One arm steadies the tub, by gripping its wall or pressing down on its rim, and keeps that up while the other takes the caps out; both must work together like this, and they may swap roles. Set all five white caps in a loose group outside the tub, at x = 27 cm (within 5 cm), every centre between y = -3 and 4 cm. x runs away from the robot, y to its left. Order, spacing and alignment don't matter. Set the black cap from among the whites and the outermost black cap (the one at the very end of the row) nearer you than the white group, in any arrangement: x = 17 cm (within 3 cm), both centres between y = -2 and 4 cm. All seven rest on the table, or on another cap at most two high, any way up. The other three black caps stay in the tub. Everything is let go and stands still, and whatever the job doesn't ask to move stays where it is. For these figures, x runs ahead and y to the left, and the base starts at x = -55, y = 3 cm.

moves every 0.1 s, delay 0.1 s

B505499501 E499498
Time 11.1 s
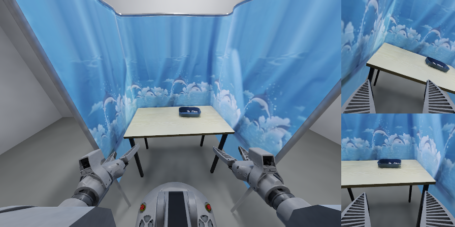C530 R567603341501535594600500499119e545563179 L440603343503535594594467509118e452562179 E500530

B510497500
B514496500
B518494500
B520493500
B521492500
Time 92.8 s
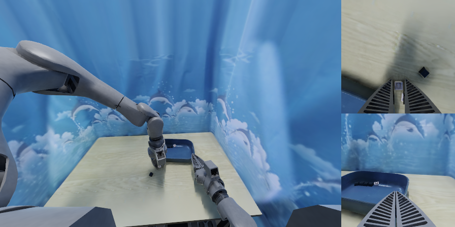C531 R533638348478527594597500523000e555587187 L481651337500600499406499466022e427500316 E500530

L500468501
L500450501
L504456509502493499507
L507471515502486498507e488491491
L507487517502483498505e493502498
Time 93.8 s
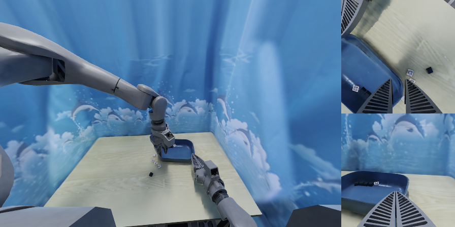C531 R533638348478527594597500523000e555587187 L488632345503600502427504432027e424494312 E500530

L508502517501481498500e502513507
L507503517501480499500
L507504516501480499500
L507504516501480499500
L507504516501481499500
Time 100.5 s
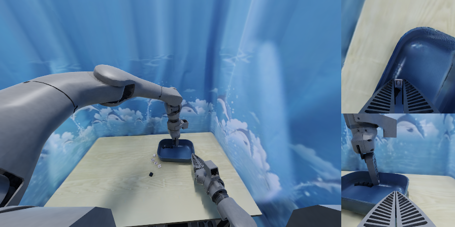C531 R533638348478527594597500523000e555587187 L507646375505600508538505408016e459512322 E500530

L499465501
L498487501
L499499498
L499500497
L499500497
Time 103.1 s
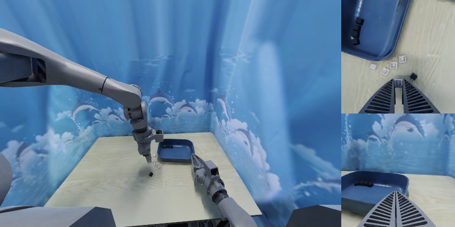C531 R533638348478527594597500523000e555587187 L468638337503600502524501403016e416493308 E500530

L501514500
L502511501
L502512503
L501513503
L501508503
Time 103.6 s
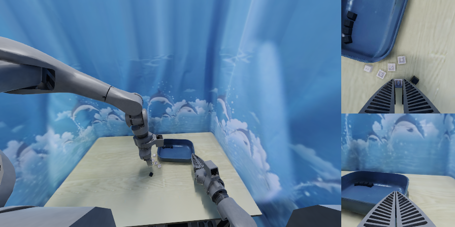C531 R533638348478527594597500523000e555587187 L468645337504600502524501403016e417498310 E500530

L501507502
L501507503
L501508503
L502507503
L501506503
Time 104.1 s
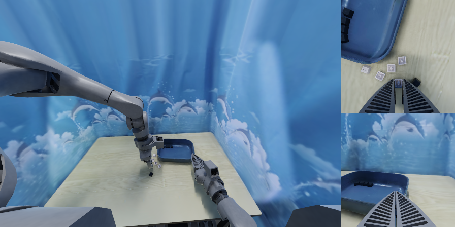C531 R533638348478527594597500523000e555587187 L468649337504600502524501403016e417500312 E500530

L501506503
L501506503
L501504502
L501502502
L501501503
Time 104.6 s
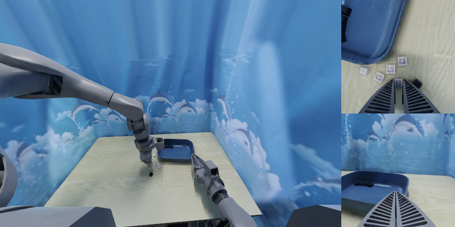C531 R533638348478527594597500523000e555587187 L468651337504600502524501403016e418502312 E500530

L502501502
L502501502
L501500502
hold
hold
hold
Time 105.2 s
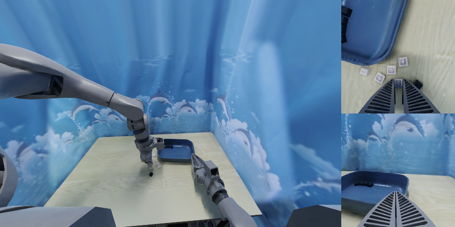C531 R533638348478527594597500523000e555587187 L468651337504600502524501403016e418502313 E500530

hold
L500500501500501500514
hold
L500494499
L499488499499500500495
L498469498499500500495
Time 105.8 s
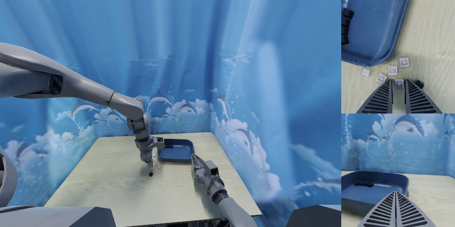C531 R533638348478527594597500523000e555587187 L468650338504600503523502403028e418500312 E500530

L498451498500500500495
L506456513501498501505
L514469527501496503505
L517486532501496504500
L517496531501496504500
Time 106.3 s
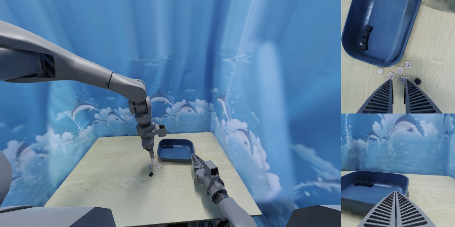C531 R533638348478527594597500523000e555587187 L472632345502600503527503404026e422491309 E500530

L517501527500496504500
L518503527499496504500
L519504527499496504500
L519505527500496504500e549507509
L519508527500496504500e550509507
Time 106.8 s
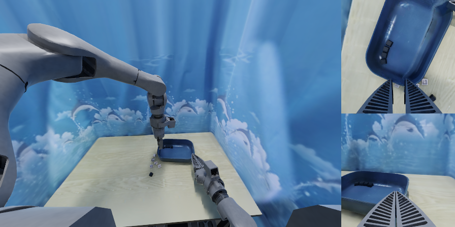C531 R533638348478527594597500523000e555587187 L481632360496600504535505406026e441494316 E500530

L520508528501497504500
L517510525501497504500
L509508514500498503500
L502513506
L497517503e513509501
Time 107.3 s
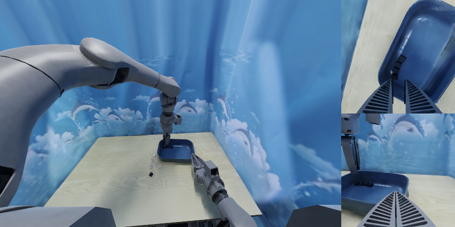C531 R533638348478527594597500523000e555587187 L489636372491599505539508408026e460500318 E500530

L498517502e512508500
L503511502
L501510501
L499510500
L499508501
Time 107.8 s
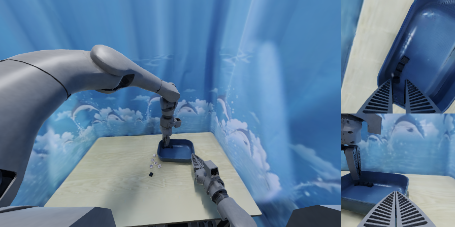C531 R533638348478527594597500523000e555587187 L488643374490599505540508409026e464504319 E500530

L499507501
L499506500e508504499
L499506500e508504499
L502503501500500500500
L501502500
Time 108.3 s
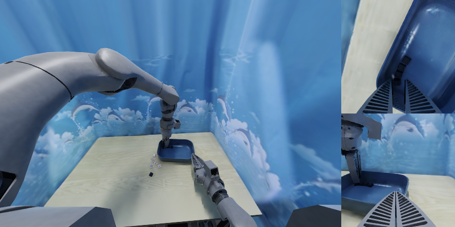C531 R533638348478527594597500523000e555587187 L487646374490599505539509408026e466506319 E500530

L500502499
L500501498
L500501498
L499501498
L499501498
hold
L498502498501505500500
L497503497503511500500
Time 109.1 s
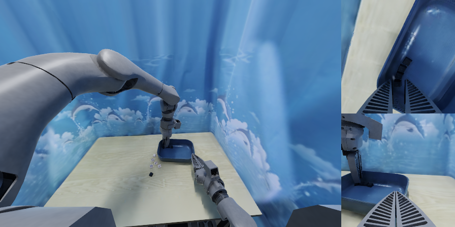C531 R533638348478527594597500523000e555587187 L488647374490599505538508408026e466506319 E500530

L497503500502508500500
L498504501
L499505503
L500506503
L500506502
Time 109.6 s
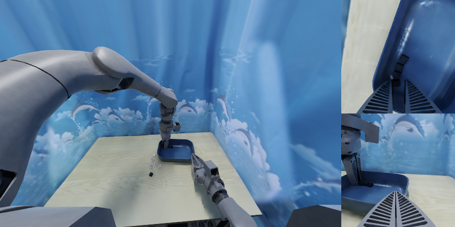C531 R533638348478527594597500523000e555587187 L487649374490599507531510405026e464505319 E500530

L500505502
L499503502
L500501502
L500501500499500499500
L499501497497500499500
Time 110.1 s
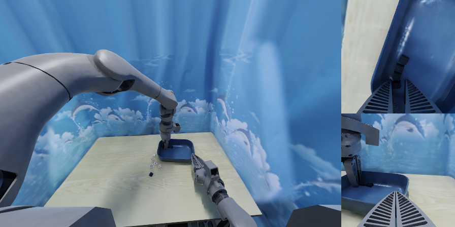C531 R533638348478527594597500523000e555587187 L487651373491599506531509405026e464506319 E500530

L498500499
L499500499498500499496
L499501497496500498500
L499501497497500498500
hold
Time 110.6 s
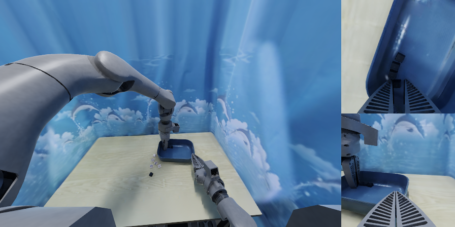C531 R533638348478527594597500523000e555587187 L486651371493600500532503405023e464507320 E500530

hold
hold
hold
L500500501500500500495
L500500501500500500495
L500500501500500500495
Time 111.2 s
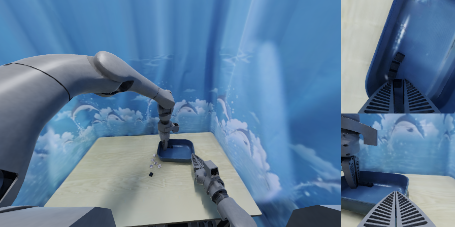C531 R533638348478527594597500523000e555587187 L486651371494600500532502405019e463507320 E500530

L500500501500500500495
L500500501500500500495
L500500500500500500495
L500500500500500500495
L500500500500500500495
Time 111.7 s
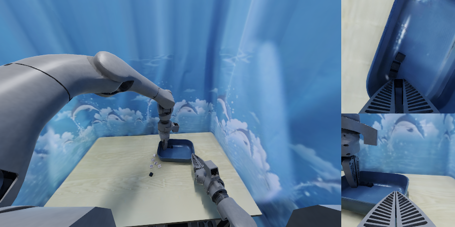C531 R533638348478527594597500523000e555587187 L486651371494600500532502405015e463507320 E500530

L500492500500500500508
L500483501
L500464501
L499450500
L499465502
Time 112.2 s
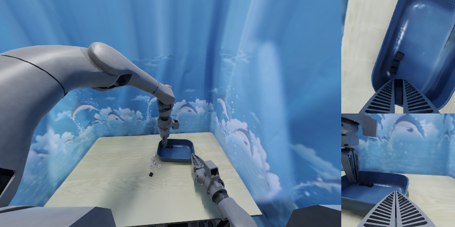C531 R533638348478527594597500523000e555587187 L486642371494600500531502405015e463502319 E500530

L499486501
L500498498
L500499498
hold
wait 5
L497498485500506500500
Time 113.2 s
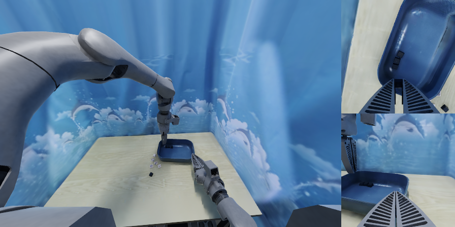C531 R533638348478527594597500523000e555587187 L486636371493600500532502405015e461496316 E500530

L495496471500511500500
L496494468500513499500
L495493469500513499500
L494493468500513499500
L494494469501513499500e473485492
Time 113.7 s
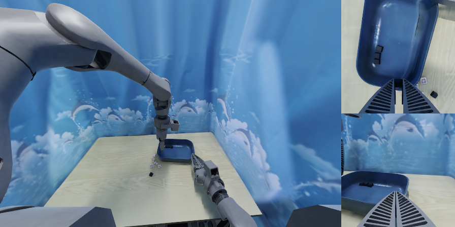C531 R533638348478527594597500523000e555587187 L483634356494600500513501401015e453488313 E500530

L494496469501513499500e472488493
L493498466500513499500
L493498468500512499500
L494499468500512499500
L494500467500513499500
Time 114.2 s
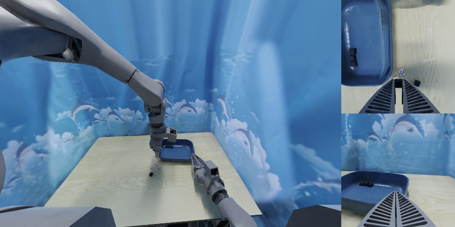C531 R533638348478527594597500523000e555587187 L480633339495600502490501400015e442481309 E500530

L495501467500513499500
L496504467500513499500e483499496
L495506467500513499500e483502498
L494507468500512499500
L496517481500507499500
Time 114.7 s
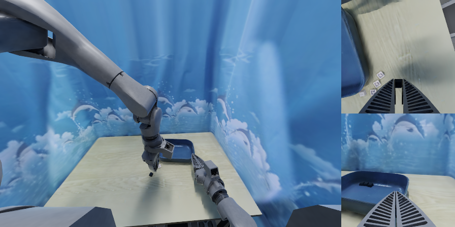C531 R533638348478527594597500523000e555587187 L477634322497600503468502405015e436480307 E500530

L499524493
L500525496
L501515498
L501513500
L501514502
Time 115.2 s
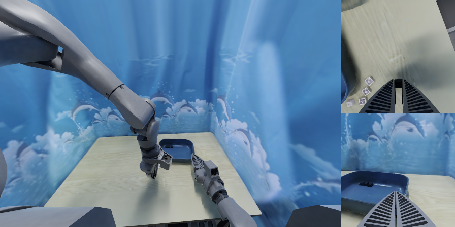C531 R533638348478527594597500523000e555587187 L476643318498600503464502407015e436485311 E500530

L501513500
L501508500
L501507501
L501508502
L501508501e498510505
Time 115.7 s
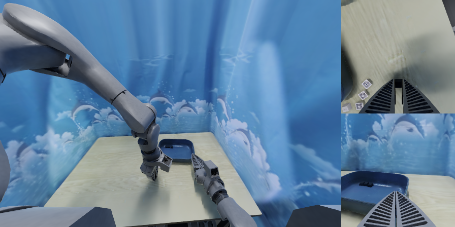C531 R533638348478527594597500523000e555587187 L476647319498600503464502407015e437489313 E500530

L501507501e498509504
L500507501
L500507502
L500506502
L500503502
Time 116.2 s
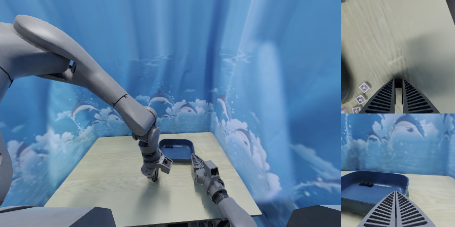C531 R533638348478527594597500523000e555587187 L476650318498600503464502407015e436492315 E500530

L500502502
L500501502
L499501502
L499501502
hold
hold
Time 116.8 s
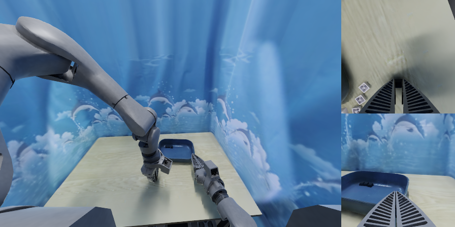C531 R533638348478527594597500523000e555586187 L476651319498600503464502407015e437492315 E500530

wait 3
R500496500 L501501500500501500514
R500491500 L501501500500501500506
R500487500 L500494499
R500487499 L500488499
R499488497501500500540 L501476499
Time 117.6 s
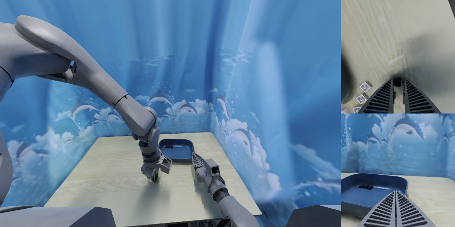C531 R533635348479527594597500522000e555586186 L476650319498600503463502407022e436491314 E500530

R499489496501500500540 L502466498
R499488496501500500527 L501462500
R500491497500500500505 L499476502
R501491494 L488482508500500500528e482490487
R501487491 L478481512499500500528e472489482
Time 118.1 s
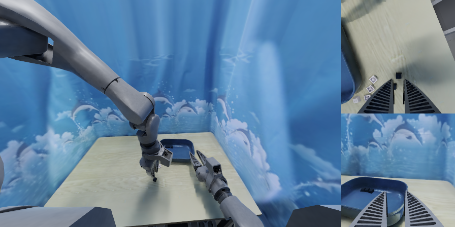C531 R534630347479526594598500522038e555583183 L476637319498600503463502407027e432481307 E500530

R501487491 L480481513500499499516
R501488491 L480486515500499499500
R501488490 L475491518499500499500
R501488491 L475492520
R501492494 L485493515
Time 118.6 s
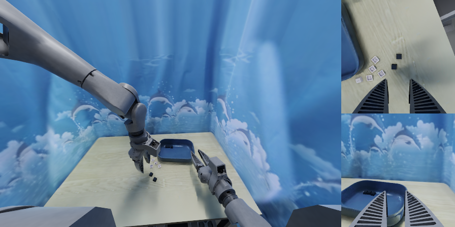C531 R534624343479526594598501522038e555579179 L463631326498600500463499407048e421477300 E500530

R501494495 L488494512500500499500
R501494495 L487495511
R502493495 L488495511
R502494496 L490496509500500499500e487503494
R501496497 L492496507e487505495
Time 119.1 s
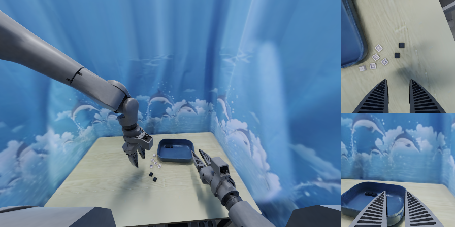C531 R535620340479526594598501522038e556575177 L456629331499600500463499407048e417476296 E500530

R501497497 L494498505
R501497498 L495498504
R501497498 L495498504
R501497498 L495498505
R501497498 L495498505
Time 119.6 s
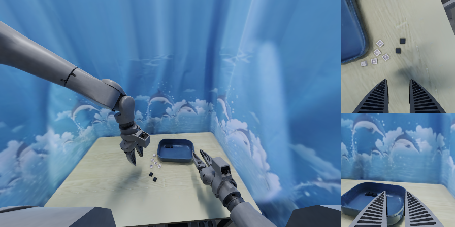C531 R535619339479527594598501522038e556574176 L452628333500600499463499407048e413478294 E500530

R500496499 L496498504e490505497
R500497499 L498498502e491506498
hold
hold
hold
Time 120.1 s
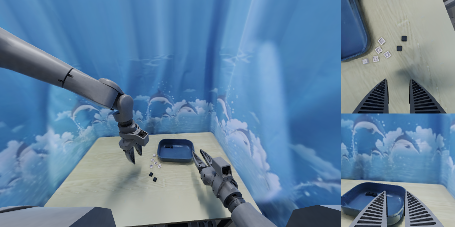C531 R535619339479527594598501522038e556573175 L451628334500600500463500407048e410479293 E500530

hold
hold
hold
hold
hold
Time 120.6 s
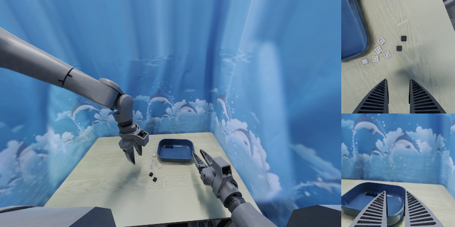C531 R535619339479527594598501522038e556573175 L451628334500600500463500407048e410479293 E500530

hold
hold
hold
hold
hold
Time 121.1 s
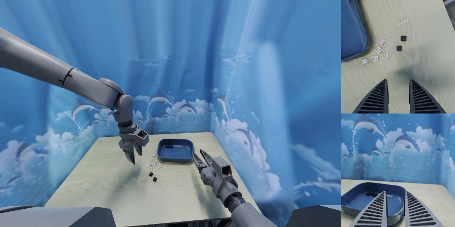C531 R535619339479527594598500522038e556573175 L451627334500600500463500407048e410479293 E500530

done
